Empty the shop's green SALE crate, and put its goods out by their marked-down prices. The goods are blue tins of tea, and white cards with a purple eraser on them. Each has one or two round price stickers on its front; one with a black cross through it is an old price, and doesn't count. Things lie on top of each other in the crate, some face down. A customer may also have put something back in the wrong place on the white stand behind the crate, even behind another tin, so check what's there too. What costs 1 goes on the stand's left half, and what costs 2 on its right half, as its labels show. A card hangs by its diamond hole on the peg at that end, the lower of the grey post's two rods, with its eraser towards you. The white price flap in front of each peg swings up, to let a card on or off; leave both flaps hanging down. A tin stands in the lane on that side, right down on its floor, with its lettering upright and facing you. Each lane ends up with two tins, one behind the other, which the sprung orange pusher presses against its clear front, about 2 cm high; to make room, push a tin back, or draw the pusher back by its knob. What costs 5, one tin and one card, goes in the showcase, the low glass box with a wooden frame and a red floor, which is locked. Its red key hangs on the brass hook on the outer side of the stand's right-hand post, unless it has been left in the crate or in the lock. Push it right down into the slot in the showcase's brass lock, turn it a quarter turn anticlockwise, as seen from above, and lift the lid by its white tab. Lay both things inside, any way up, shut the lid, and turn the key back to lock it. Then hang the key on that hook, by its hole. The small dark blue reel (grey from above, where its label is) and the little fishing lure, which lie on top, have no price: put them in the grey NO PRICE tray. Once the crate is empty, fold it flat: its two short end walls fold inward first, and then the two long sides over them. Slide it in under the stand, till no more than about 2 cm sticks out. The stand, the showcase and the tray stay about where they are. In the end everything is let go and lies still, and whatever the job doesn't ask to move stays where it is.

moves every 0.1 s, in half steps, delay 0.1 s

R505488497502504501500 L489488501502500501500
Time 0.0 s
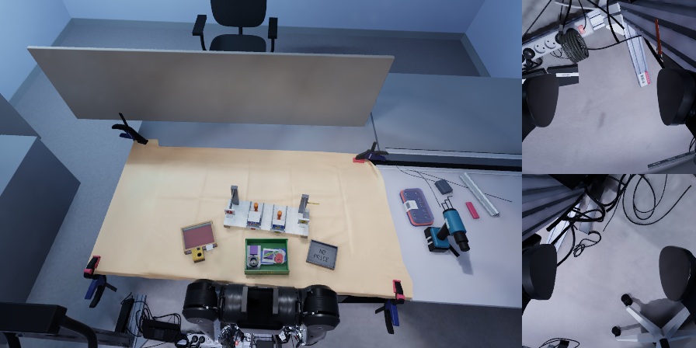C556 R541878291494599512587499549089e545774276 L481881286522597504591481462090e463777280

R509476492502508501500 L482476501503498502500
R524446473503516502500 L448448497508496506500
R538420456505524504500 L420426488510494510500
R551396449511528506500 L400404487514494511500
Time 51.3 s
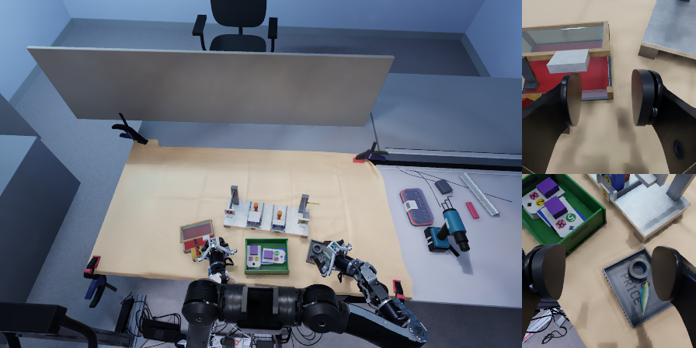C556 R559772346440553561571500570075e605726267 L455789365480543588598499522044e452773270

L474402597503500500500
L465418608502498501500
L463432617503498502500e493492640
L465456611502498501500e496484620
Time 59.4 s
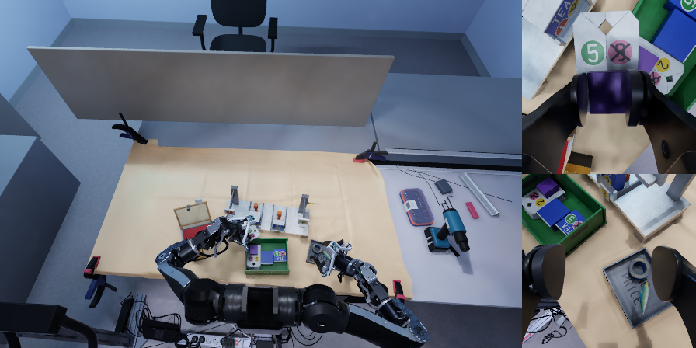C556 R559772346440553561571500570075e605726267 L486785367540588524557496418031e423749326

L361500527495422506490e434458458
L351500527497418508490
L349506516497416508490
L350516506495416509490
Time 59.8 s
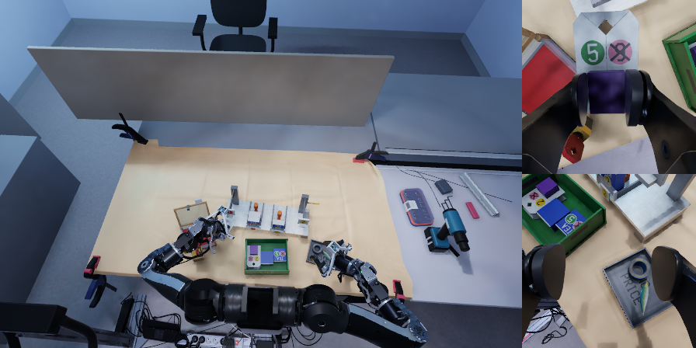C556 R559772346440553561571500570075e605726267 L460785372520590538592496461031e413744318

L361522491494424508490
L370524486495430506490
L399522486496446505490
L422520486496458505490e497512469
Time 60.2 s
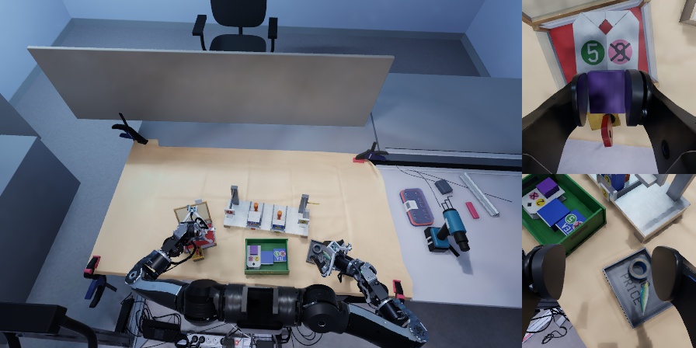C556 R559772346440553561571500570075e605726267 L435789371497592539599499512031e407741310

L458522492499478502490e507524478
L481530495500490500490
L502526494
L500508500
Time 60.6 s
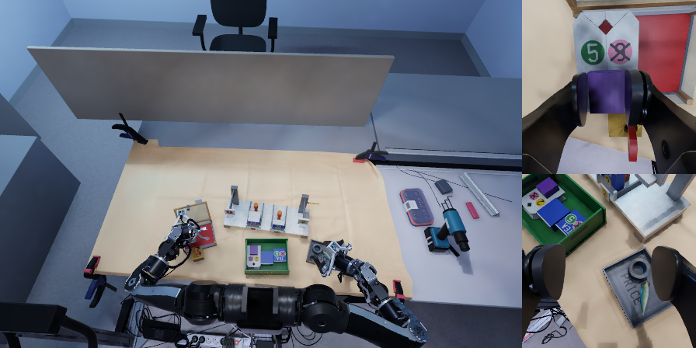C556 R559772346440553561571500570075e605726267 L427793370489592537597501526031e407743306

L499498504
L498496503
L498496503
L496496505
L498498503
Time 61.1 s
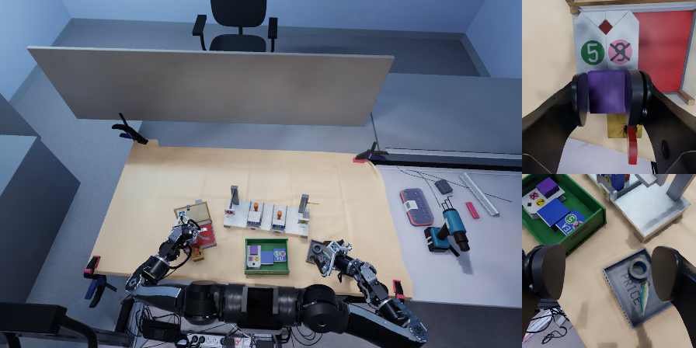C556 R559772346440553561571500570075e605726267 L427794369490592537597500526031e408744306

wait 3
L501508498497500500490
L505516497496500499490
L509530495494500498490
L508542493491502498490
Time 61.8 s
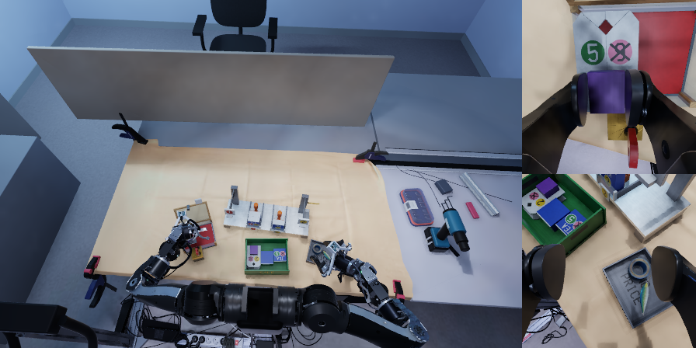C556 R559772346440553561571500570075e605726267 L427796370490593536596500527031e408745306

L507548495494502498490e526540493
L505550494e531544487
L508540493498498499490
L506528492
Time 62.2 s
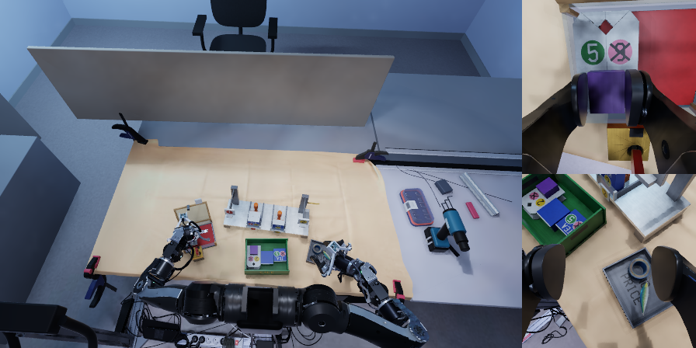C556 R559772346440553561571500570075e605726267 L427803370490593535596501526031e412750305

L501512498
L501504498
hold
hold
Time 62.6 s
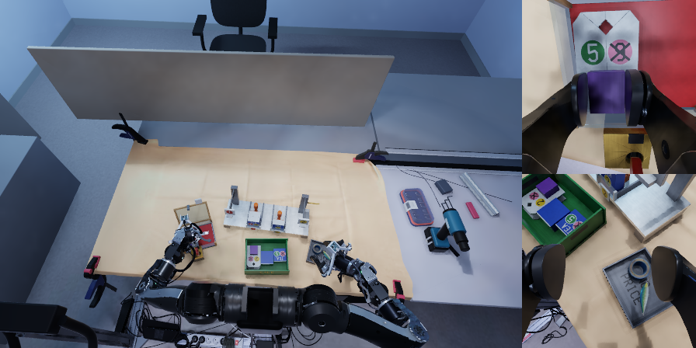C556 R559772346440553561571500570075e605726267 L427806369490594534596501527031e413752305

hold
L501502498500500500514
L501502498500500500512
L500502500500500500507
hold
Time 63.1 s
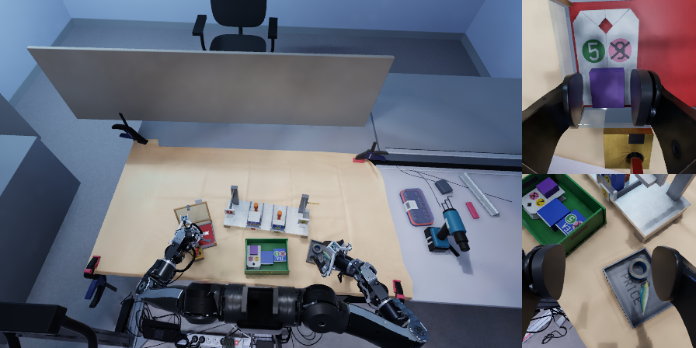C556 R559772346440553561571500570075e605726267 L427806369490594534596501527042e413752305

hold
hold
L501484496
L502470494
L504450488
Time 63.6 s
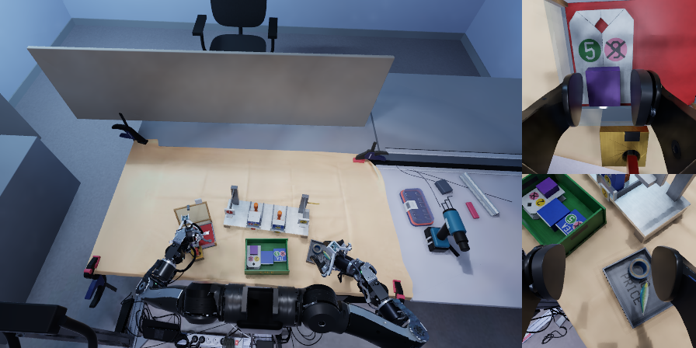C556 R559772346440553561571500570075e605726267 L429805369491594534597500526042e413752305

L501434486502502501500e483482492
L526440490504518501500e491490495
L552458490507530501500
L587472480504546501500
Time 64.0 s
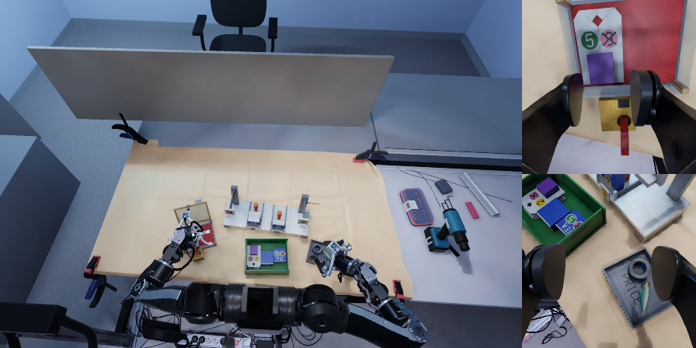C556 R559772346440553561571500570075e605726267 L432793367493593537598500519042e411749304

L607474481506556502500
L623474483509564502500
L631474484508568499500
L640482481504572501500
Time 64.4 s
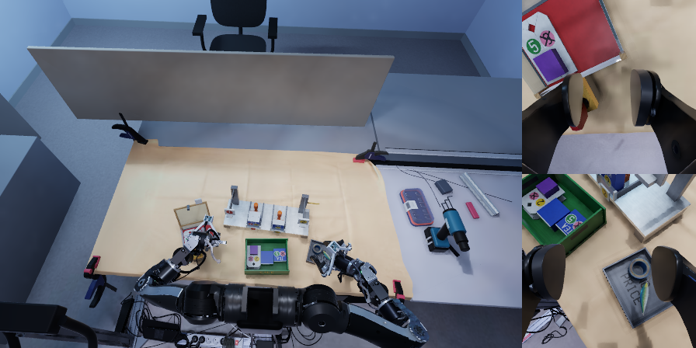C556 R559772346440553561571500570075e605726267 L453789362506591540598502480042e414751308

L643486484503574502500
L652496483498580503500
L651502484496580505500e579504594
L651510484492578507500e588494598
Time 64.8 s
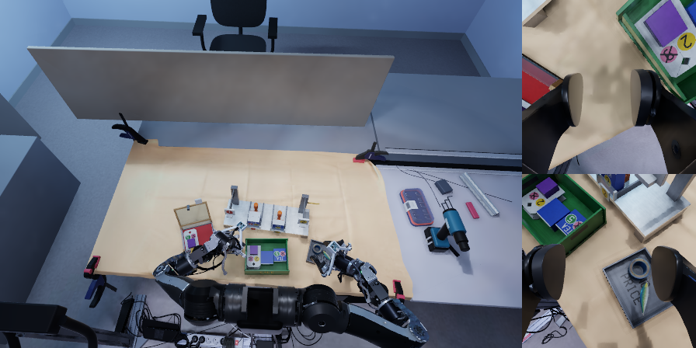C556 R559772346440553561571500570075e605726267 L480789357522593530573504432042e425756320

L644510487493580509500
L641510490494578508500
L639512483494574508500
L611512486494558508500e600476554
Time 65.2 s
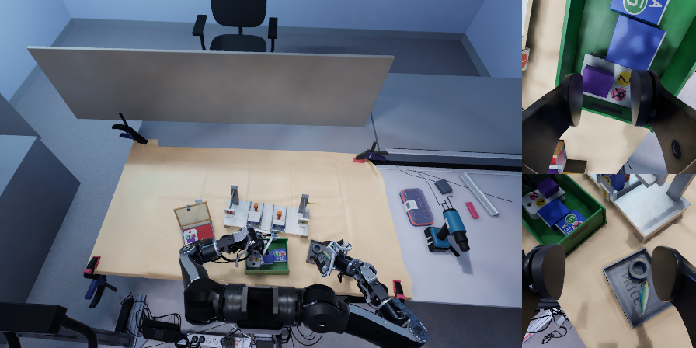C556 R559772346440553561571500570075e605726267 L506793354527596510527502404042e444755335

L587508487496544505500e580474541
L547512499500524503500
L522522502500508503500
L506518499
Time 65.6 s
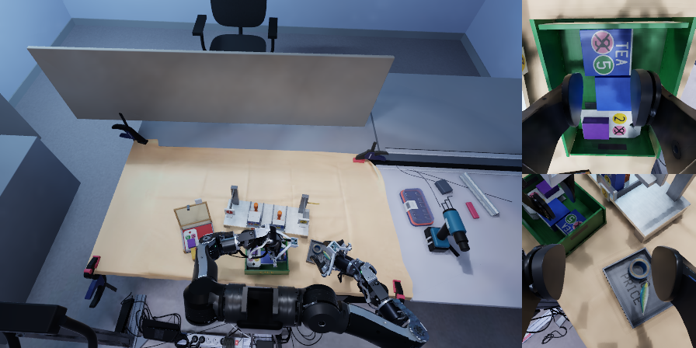C556 R559772346440553561571500570075e605726267 L521796352526597500501500400042e458752341

L500508500
L500504497
L498504499
L498504499
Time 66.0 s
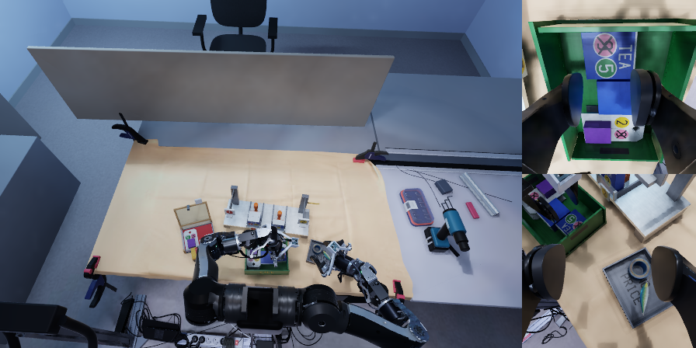C556 R559772346440553561571500570075e605726267 L521798352525597500501500400042e458753341

L497502498
hold
hold
L501510496500500500530
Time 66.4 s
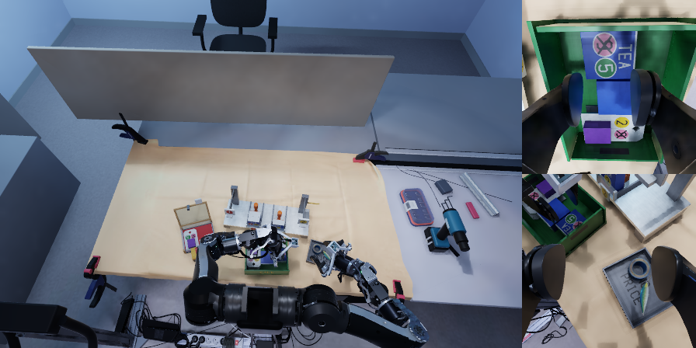C556 R559772346440553561571500570075e605726267 L521798352525597500501500400042e459753341

L502520494500502500530
L506536492497502500517
L508546493
L508544496e514532470
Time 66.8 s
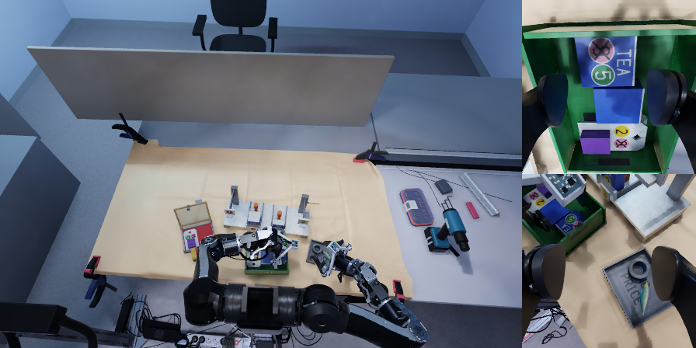C556 R559772346440553561571500570075e605726267 L522803352525597500500499400071e459754340

L508538496e515534468
L509526495
L505516497500498497500
L505504504
